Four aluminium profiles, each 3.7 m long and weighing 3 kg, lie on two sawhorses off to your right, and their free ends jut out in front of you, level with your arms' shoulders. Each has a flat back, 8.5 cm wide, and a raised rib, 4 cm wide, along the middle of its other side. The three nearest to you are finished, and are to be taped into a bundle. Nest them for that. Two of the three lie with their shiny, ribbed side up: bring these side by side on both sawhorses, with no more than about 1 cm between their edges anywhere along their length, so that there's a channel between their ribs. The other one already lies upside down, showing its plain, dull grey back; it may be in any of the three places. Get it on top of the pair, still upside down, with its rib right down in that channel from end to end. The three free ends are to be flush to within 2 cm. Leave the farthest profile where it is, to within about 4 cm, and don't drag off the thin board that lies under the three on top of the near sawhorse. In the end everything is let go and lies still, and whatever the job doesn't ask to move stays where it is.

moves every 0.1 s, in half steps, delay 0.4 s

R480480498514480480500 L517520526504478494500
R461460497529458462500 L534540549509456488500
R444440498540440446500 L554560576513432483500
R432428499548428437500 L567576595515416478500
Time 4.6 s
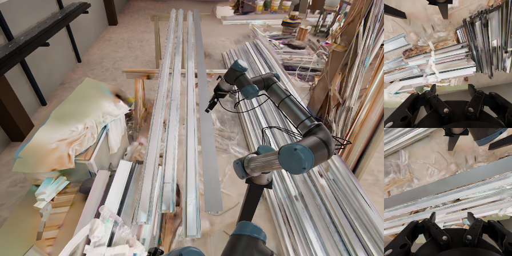C542 R529693506456589513470498405087 L465687293452587515471501404087

R431428497550428436500 L570578598515414478500
R431430497547430439500 L570576596515414478500
R435434497545434442500 L567572593514418480500
R437436497544438444500 L565570589514420480500
R440436498542438445500 L563570588512422481500
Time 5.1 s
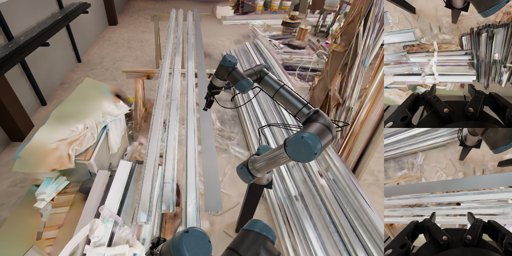C542 R524688505471594518492516402087 L471693302456589509495507400087

R440438498543440447500 L562570586512424481500
R440438498540440446500 L562570586514424480500
R440438498540440446500 L562570586514424480500
R440436498540440446500 L562568586514424480500
R440436498540440446500 L562568586514424478500
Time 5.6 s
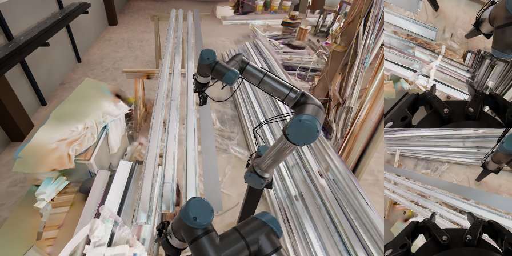C542 R513677505493593535537535414087 L482705317466594498542513410087

R440436498540440446500 L565568588514424478500
R440436498540440446500 L563568588514424478500
R439436496540440446500 L563568588514424478500
R439436496540440446500 L563568588514424480500
R439438496540440446500 L563568590514424480500
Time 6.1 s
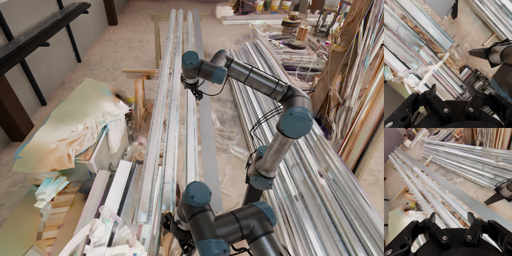C542 R505668505504584554571536439087 L491715330478597494575513435087

R439438496542440445500 L563568590514424480500
R439438496541440448500 L560566587514428480500
R439436496541440448500 L559564583512430481500
R450450496532454459500 L543548561509448484500
R463464498525466468500 L529532541505466490500
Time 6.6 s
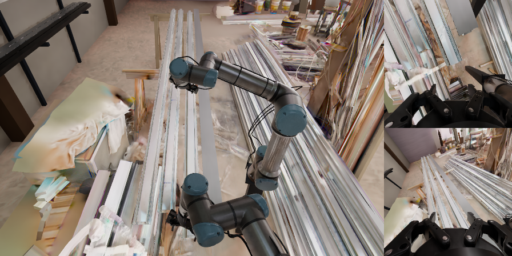C542 R497659504506571570592523468087 L499724342490599495594508466087

R478478497514480480500 L517518524502480495500
R487488498509488488500 L508510512501490497500
R494496500504494494500 L505504507
R496498499 L501502504
hold
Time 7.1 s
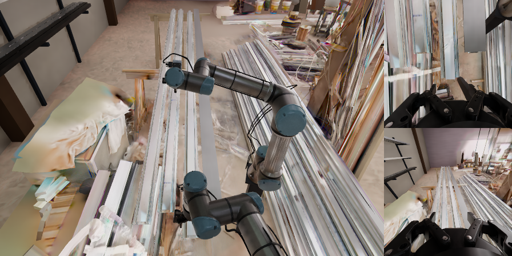C542 R489651504500555583600503497087 L507733353499600499600501497087

hold
hold
hold
hold
L493534509501500485500
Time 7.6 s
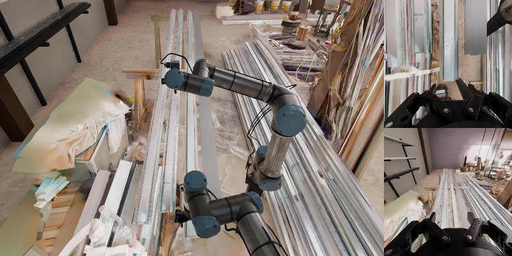C542 R488650504499553585600500501087 L508733354500600500600500500087

L488568519501500468500
L482600527501500455500
L480622533500500447500
L483614525500500458500
L489600517501500472500
L494576506502500487500
L498556501
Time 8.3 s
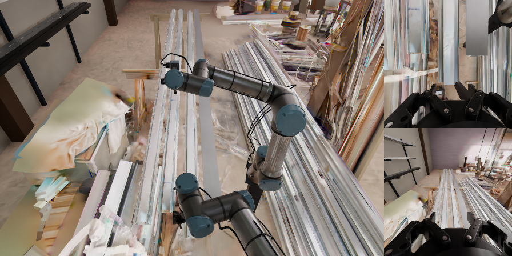C542 R487650504499553585600500501087 L507740356511599500599489500087

L504536501
L510522499
L513514500499500503500
L515508501499500504500
L513506500500500511500
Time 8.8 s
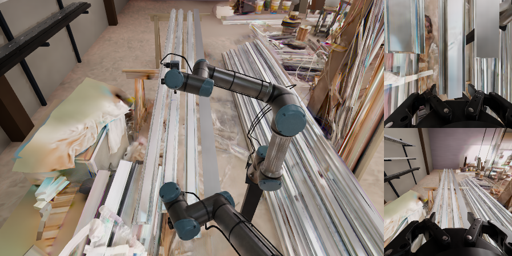C542 R487650504499553585600500501087 L505754359525597500597475500087

L511506500499500515500
L508508499499500522500
L506510500500498525500
L504510501501498527500
L504512499500498530500
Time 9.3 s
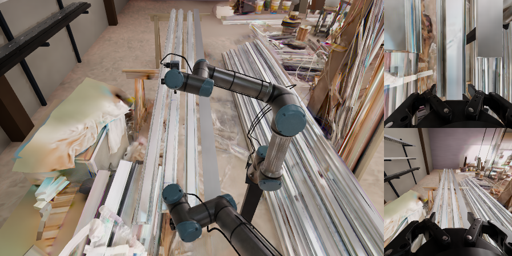C542 R487650504499553585600500501087 L507756359522598500598478500087

L502512499500500530500
L502512499500500532500
L502508499501500521500
L502502499500500513500
L501500502499500504482
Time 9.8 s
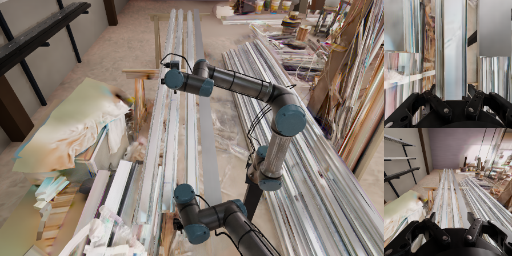C542 R487650504499553585600500501087 L508758359510599500599490500087

L500500500500500500482
L500500500500500500482
hold
L500500500500500500485
L500500500500500500485
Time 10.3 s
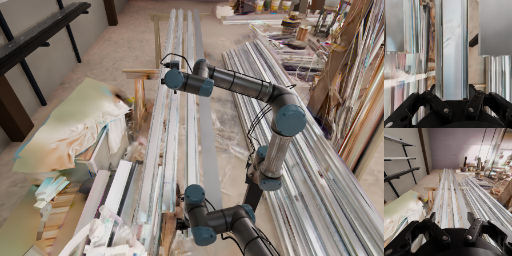C542 R487650504499553585600500501087 L508759358500600500600500500087

L511500500500498500485
L522500501
L526500502
L523500500
L517486500
L510472503
L503472509
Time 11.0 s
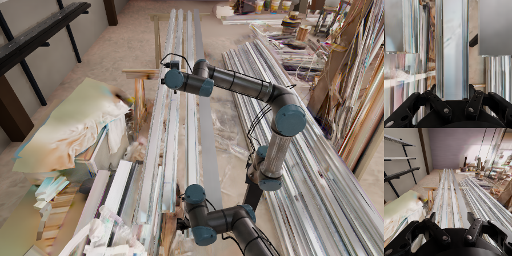C542 R487650504499553585600500501087 L509759359500600499600500501086

L497472516
L494480525
L491488535
L488494538
L489496540
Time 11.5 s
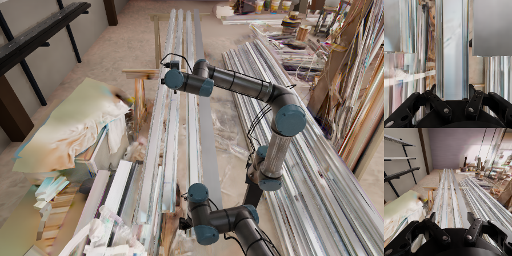C542 R487650504499553585600500501087 L511757358500600499600500501086

L487496543
L487494543
L487494543
L487494543
L487494541
